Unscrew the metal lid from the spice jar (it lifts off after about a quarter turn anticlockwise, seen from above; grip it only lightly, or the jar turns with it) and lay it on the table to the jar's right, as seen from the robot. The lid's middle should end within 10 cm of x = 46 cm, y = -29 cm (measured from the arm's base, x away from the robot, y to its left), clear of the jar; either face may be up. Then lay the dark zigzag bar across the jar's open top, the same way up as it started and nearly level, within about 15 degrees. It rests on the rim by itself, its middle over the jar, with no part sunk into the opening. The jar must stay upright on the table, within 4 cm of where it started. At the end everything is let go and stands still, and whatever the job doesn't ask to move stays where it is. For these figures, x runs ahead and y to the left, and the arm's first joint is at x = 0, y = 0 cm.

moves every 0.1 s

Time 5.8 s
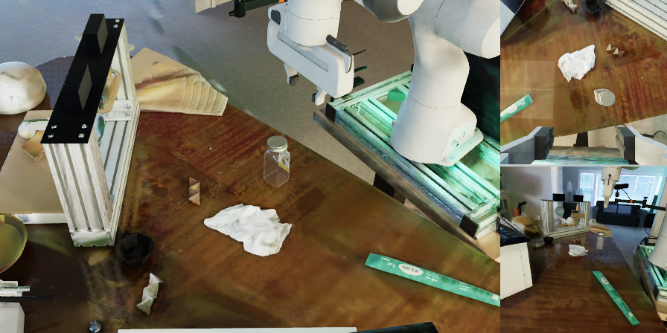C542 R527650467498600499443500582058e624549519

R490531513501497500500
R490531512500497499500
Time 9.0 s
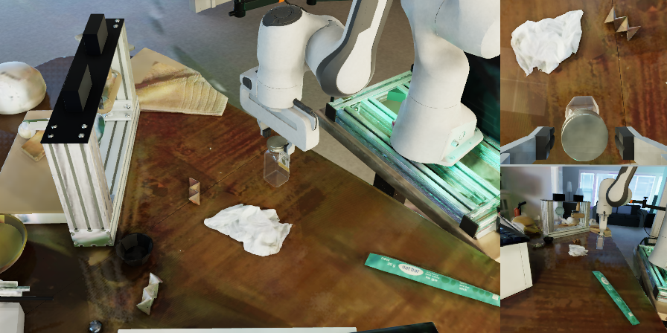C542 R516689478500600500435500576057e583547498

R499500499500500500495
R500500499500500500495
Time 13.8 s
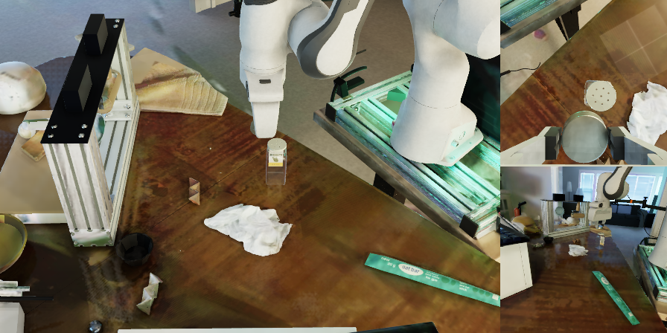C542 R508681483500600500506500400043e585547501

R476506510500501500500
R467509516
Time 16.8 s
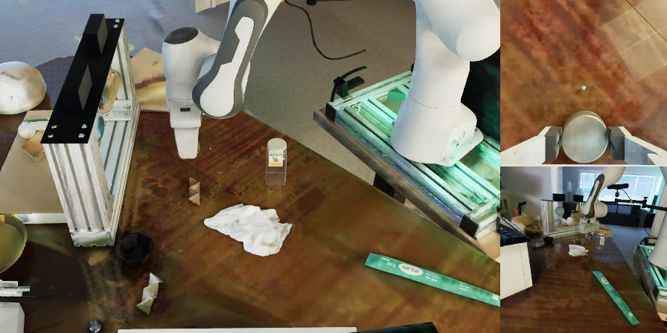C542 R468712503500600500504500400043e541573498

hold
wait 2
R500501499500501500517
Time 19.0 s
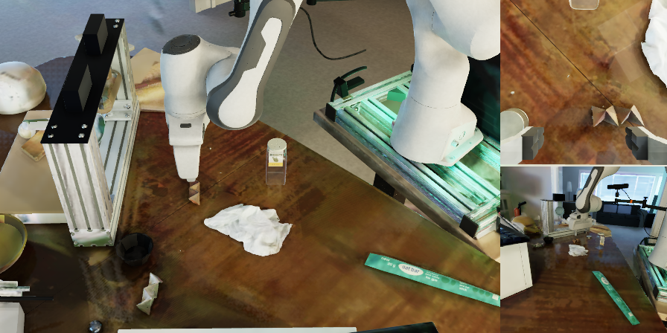C542 R472702476500600500504500400077e549567487

R502500483
R502501487
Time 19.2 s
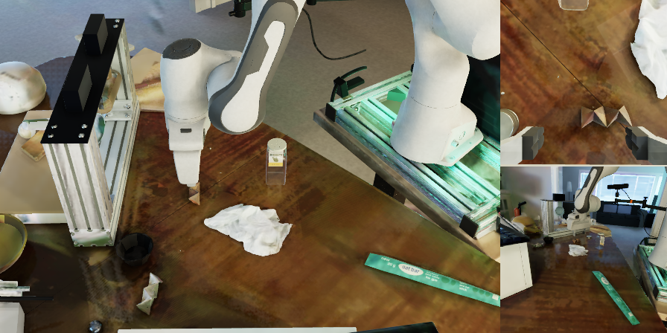C542 R472702472500600500504500400077e550567486

R502501490
R501501491
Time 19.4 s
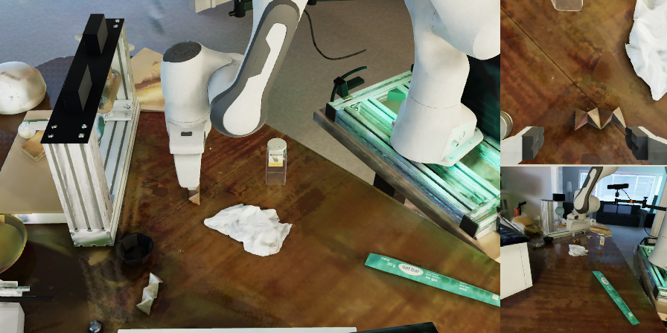C542 R472702471500600500504500400077e550567485

R501500491
R501501492
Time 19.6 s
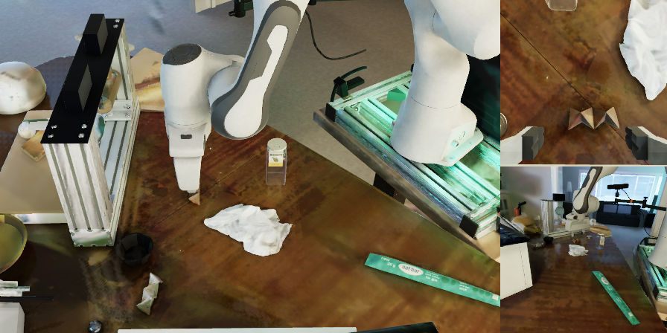C542 R472702468500600500504500400077e550568484

R501501493e499500502
R501500493
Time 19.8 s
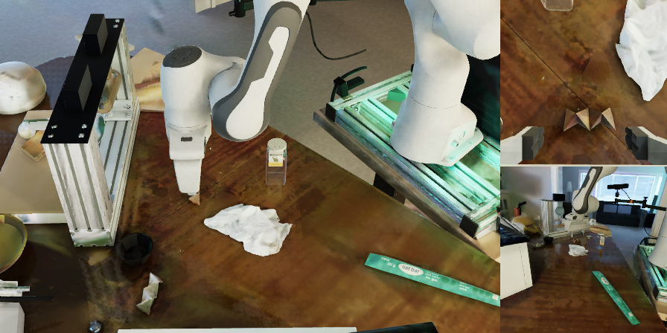C542 R473703467500600500504500400077e550568484

R501500493
R501500497
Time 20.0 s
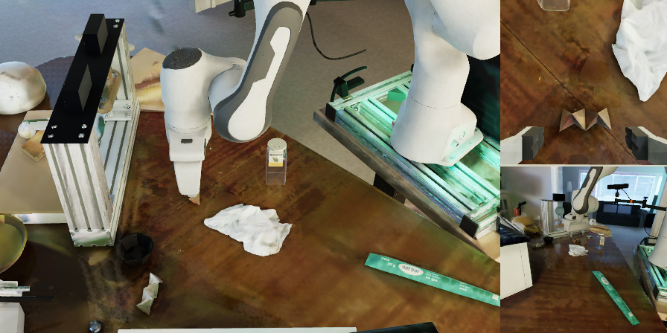C542 R473703466500600500504500400077e550568484

hold
hold
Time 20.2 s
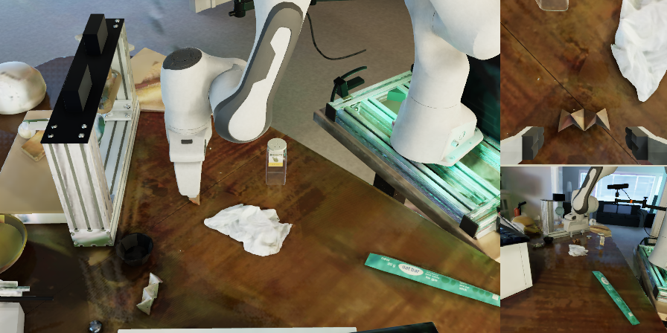C542 R473703465500600500504500400077e550568484

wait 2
R500508500
R500514500
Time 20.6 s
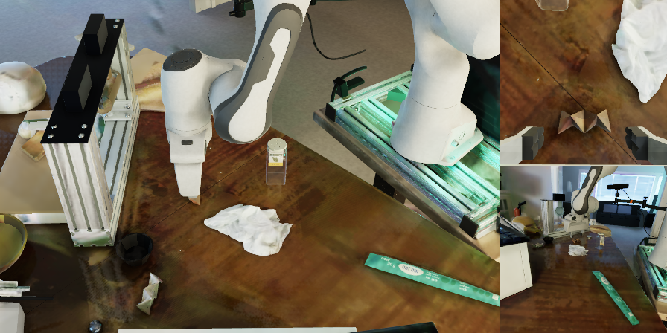C542 R473704466500600500504500400077e549569484

R500517500500499500500
R499513499
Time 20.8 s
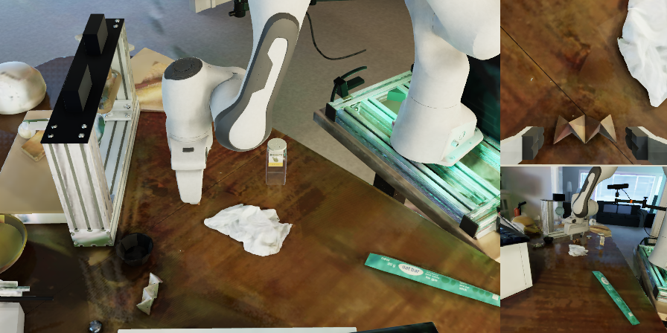C542 R473708466500600500504500400077e547571483

R499508499
R499507499
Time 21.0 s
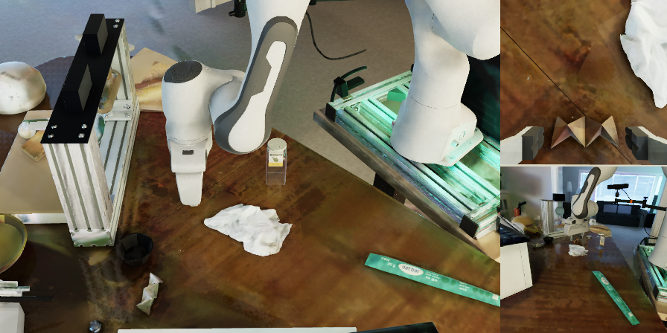C542 R473710466500600500504500400077e546572483

R500507499
R499507499
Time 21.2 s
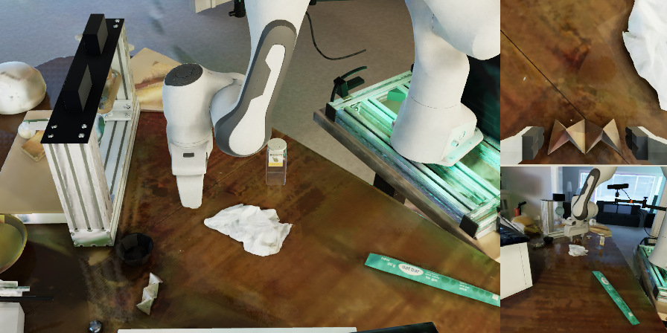C542 R473711466500600500504500400077e545573483

R499507499
R499506499
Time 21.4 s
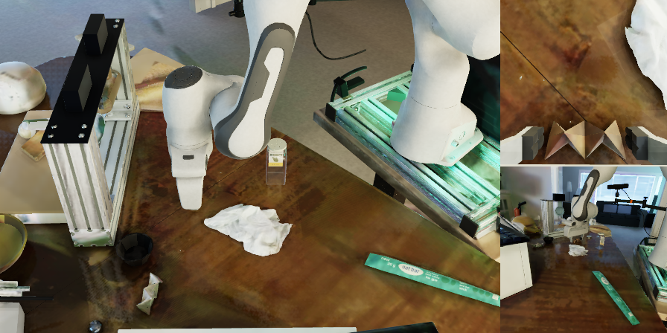C542 R473712466501600500504500400077e544574482

R500503499500500500495
R500500499500500500495
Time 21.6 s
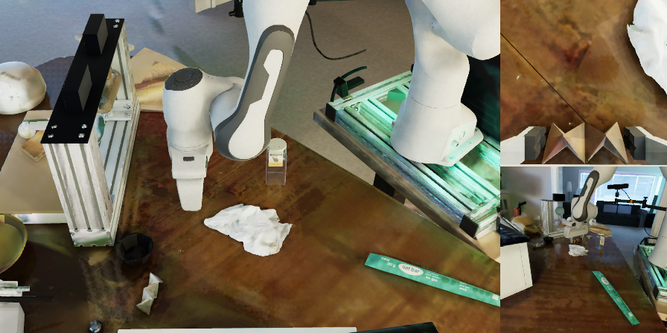C542 R473713466500600501504500400072e544574482

R500499499500500500495
R500499500500500500495
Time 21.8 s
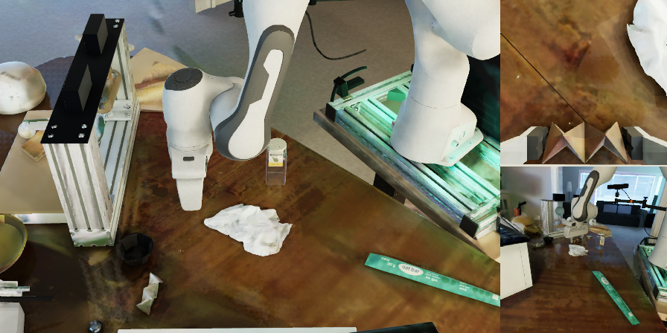C542 R473713466500600500504500400070e544574482

R500499500500500500495
R500499500500500500495
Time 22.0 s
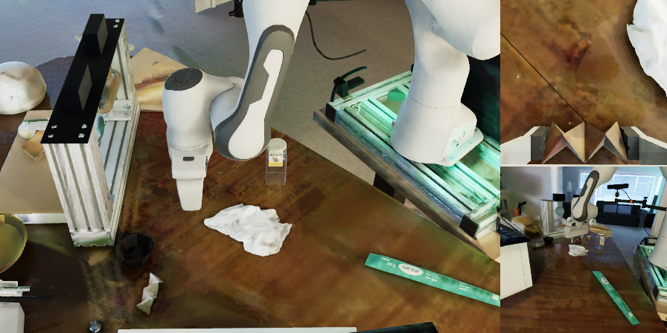C542 R473713466500600500504500400064e544574482

R500499500500500500495
R500499500500500500495
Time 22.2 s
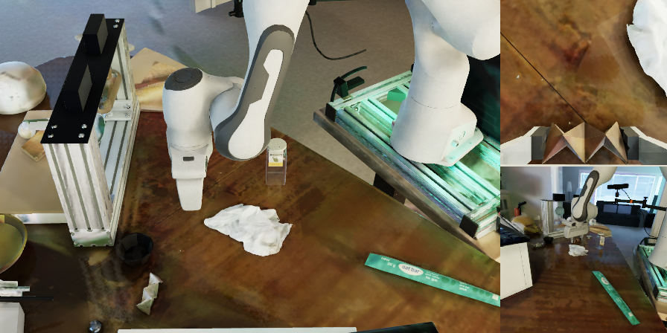C542 R473713466500600500504500400064e544574482

R500499500500500500508
hold
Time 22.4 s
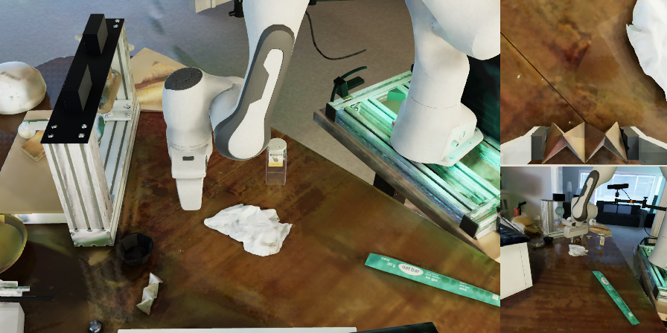C542 R473713466500600500504500400064e544574482

hold
hold
R503484501
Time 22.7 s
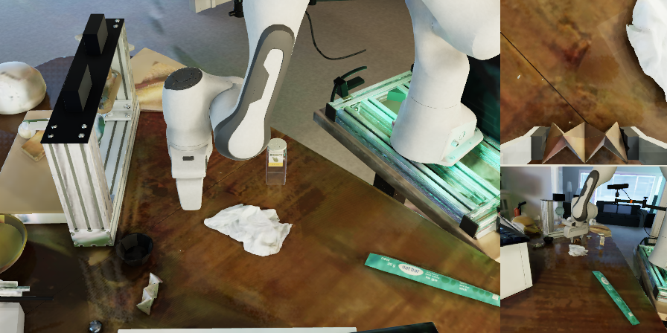C542 R473712466500600500504500400064e545573483

R506468501
R519455505
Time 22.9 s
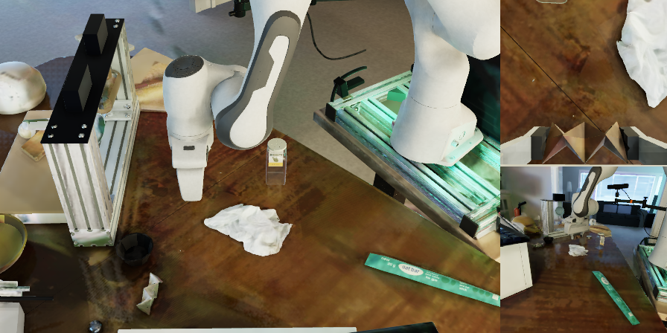C542 R475704466500600500504500400064e550568484

R529456509
R536460512
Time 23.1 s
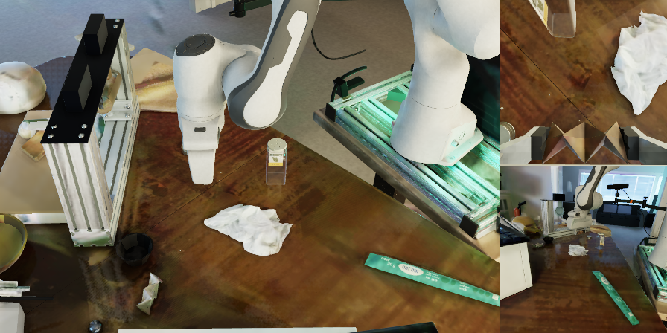C542 R479697467501600500504500400064e556562486

R535459511
R532468510
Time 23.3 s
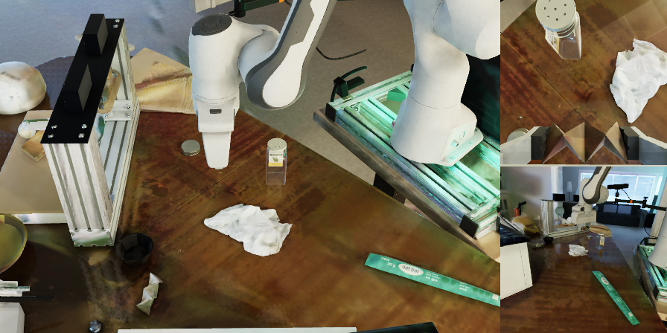C542 R488686470500600500504500400064e567554491

R530479510
R529486510
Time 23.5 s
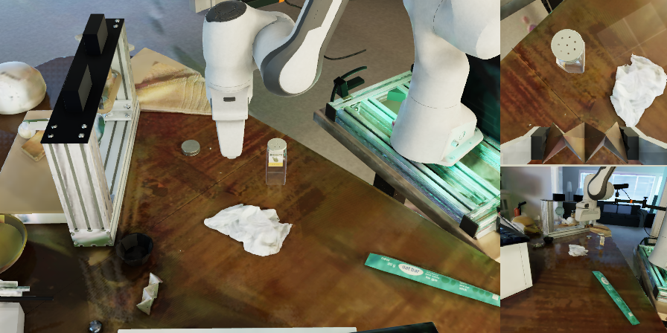C542 R493683472501600500504500400064e573551493

R517491505
R519494506
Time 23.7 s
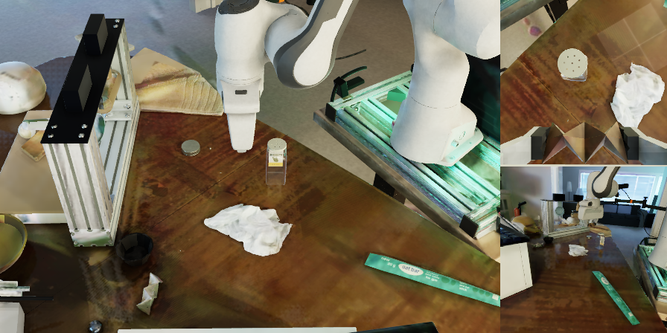C542 R498680473500600500504500400064e579549496

R522500508
R526499509
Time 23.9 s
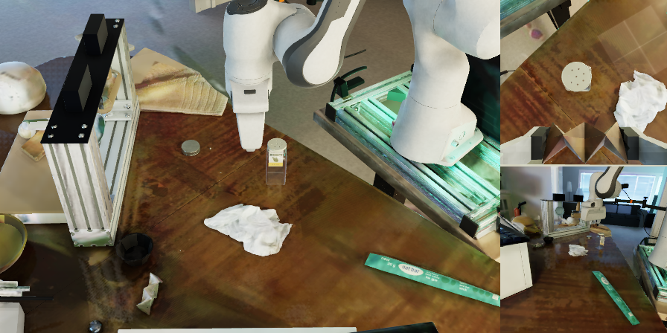C542 R504681475501600500504500400064e581548498

R520496506
R512498504
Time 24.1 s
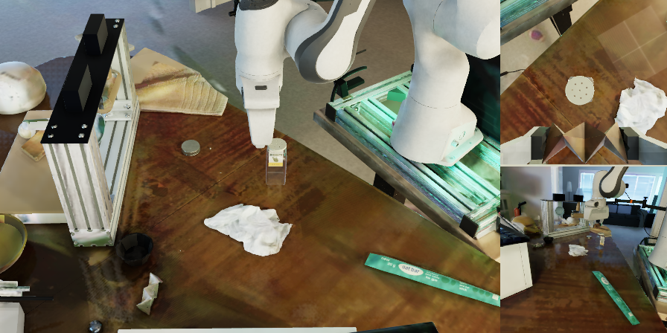C542 R508680476501600500504500400064e585547500

R509500504
R509500504
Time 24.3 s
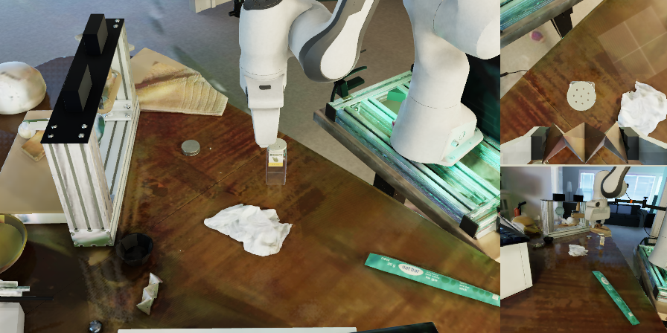C542 R510680477501600500504500400064e586546500

R509500503
R507500503
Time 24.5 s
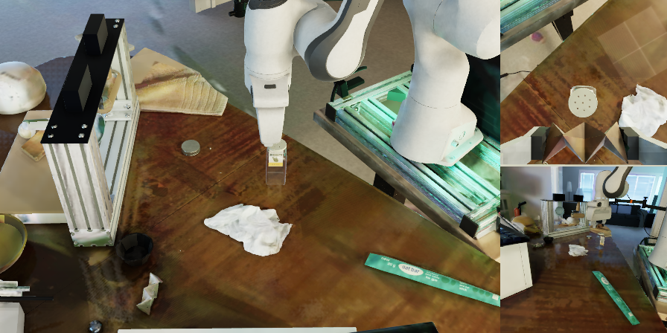C542 R512680477501600500504500400064e588546501

R505500503
R506500503
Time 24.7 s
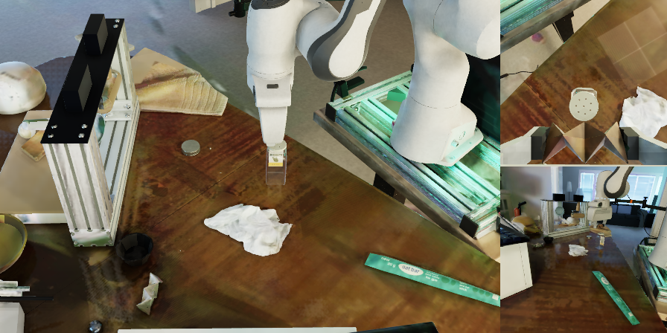C542 R513680478501600500504500400064e589546501

R507500503
R505500503
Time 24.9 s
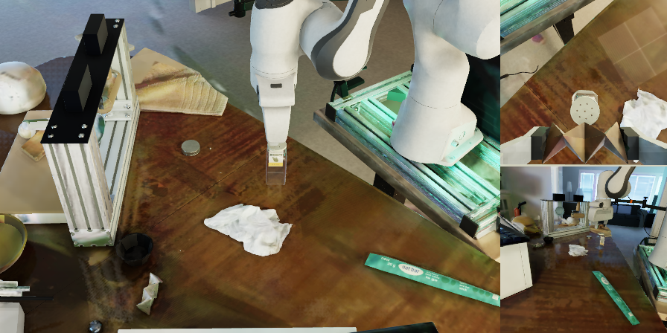C542 R514680478501600500504500400064e590546502

R501500502
hold
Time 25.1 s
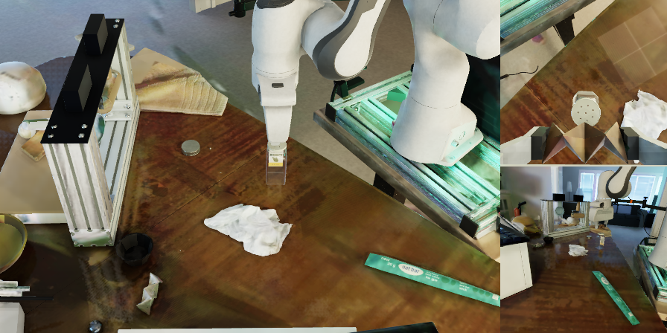C542 R515680478501600500504500400064e590546502

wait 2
R502504500
R504508500
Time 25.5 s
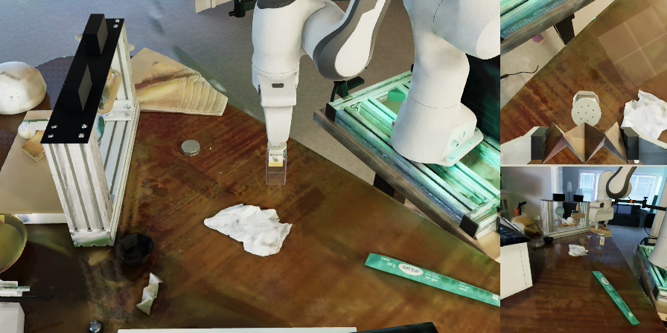C542 R515681478501600500504500400064e590546502

R506510499
R504508498
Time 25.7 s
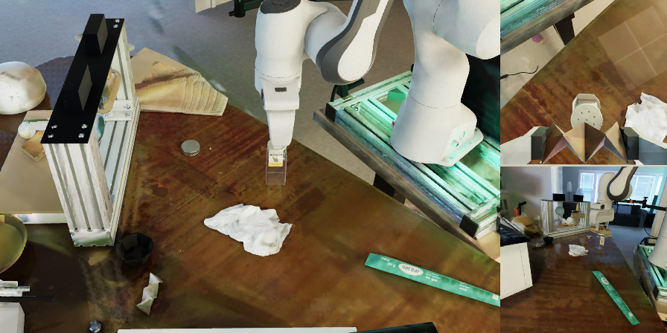C542 R516683478500600501504501400064e589546501

R502507498
R501508499
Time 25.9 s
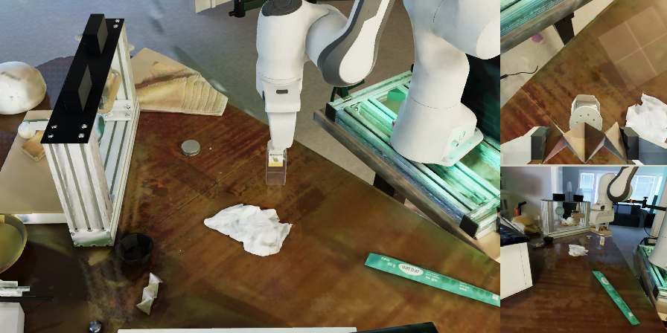C542 R517684478500600501504501400064e588546501

R501509499
R501507499
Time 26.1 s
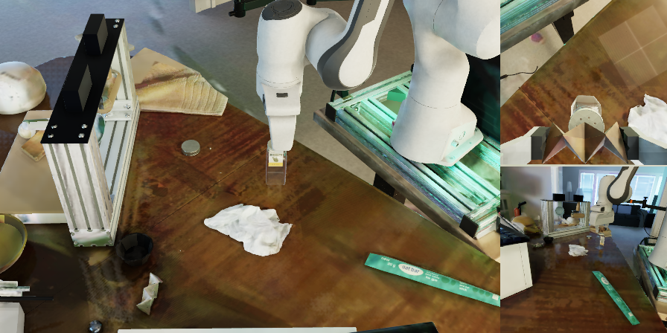C542 R517685478500600501504501400064e586546500

R500503499
hold
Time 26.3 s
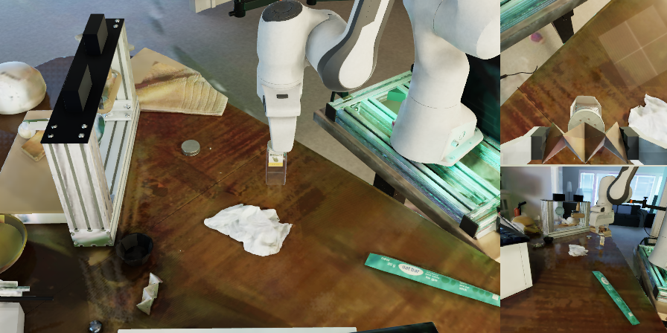C542 R517686478500600501504501400064e586547500

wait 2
R500501499499500500514
R500501499499500500514
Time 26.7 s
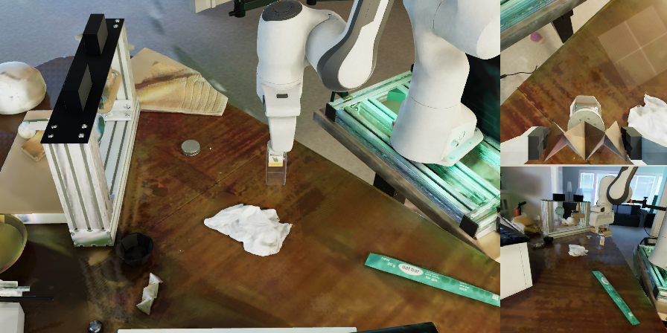C542 R517686478500600500504500400073e586547500

R500501499500500500509
hold
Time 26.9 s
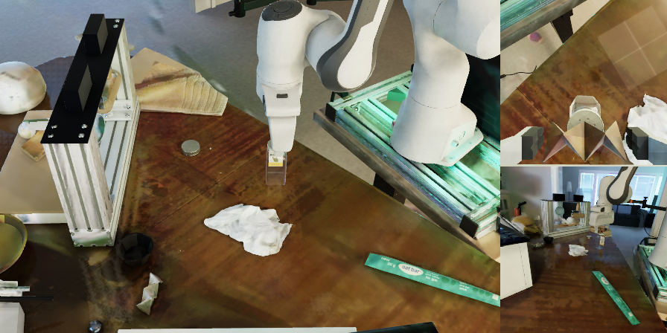C542 R517686478500600500504500400078e586547500

hold
hold
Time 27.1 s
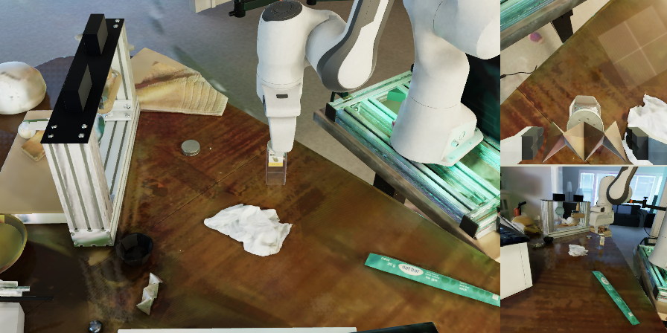C542 R517686478500600500504500400078e586547500

R500487500
R500474500
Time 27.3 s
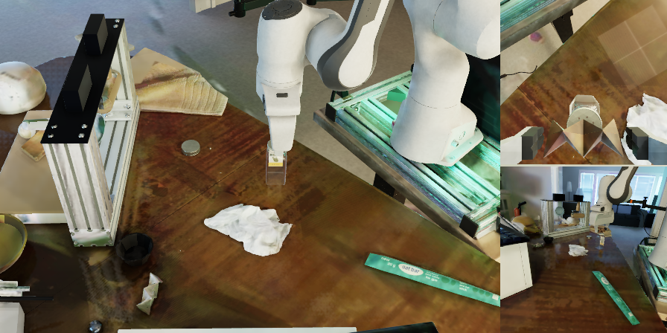C542 R517685478500600500504500400078e586546500

R506462502
R512461505
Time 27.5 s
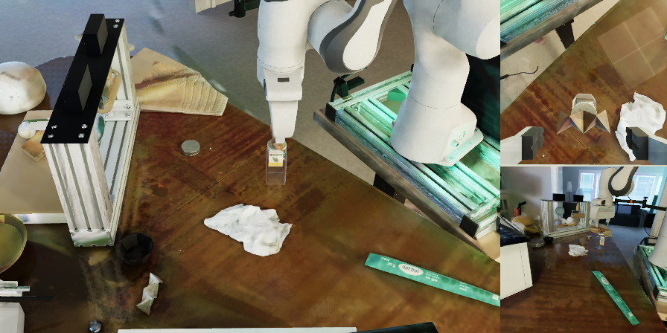C542 R518675478500600500504500400078e598545506

R517468507
R518472507
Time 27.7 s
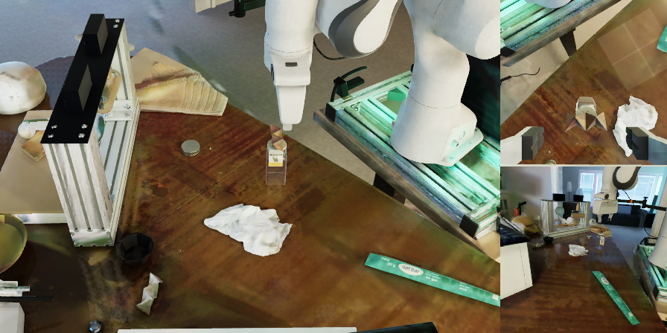C542 R521668479500600500504500400078e607545510

R511486504
R504496502
